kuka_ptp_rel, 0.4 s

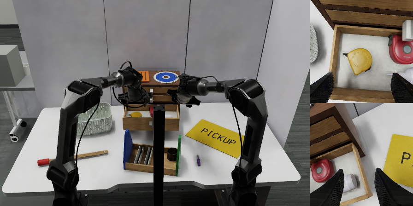R joints 39 96 -66 -50 41 95, 393 -135 211, 71 -7 -70, -32 -92 -24, 40. L joints -37 110 -92 19 53 -41, 419 73 181, 46 -3 -89, 1 -100 4, 74. Camera -657 28 870, 84 -3 -54, -4 -100 0

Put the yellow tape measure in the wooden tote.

R: PTP_REL {A1 -0.08, A2 0.09, A3 -0.14, A4 0.07, A5 -0.02, A6 -0.15}
R: GRIP(40.2)
L: PTP_REL {A1 -1.63, A2 1.48, A3 1.00, A4 6.29, A5 -0.51, A6 -2.23}
L: GRIP(74.4)
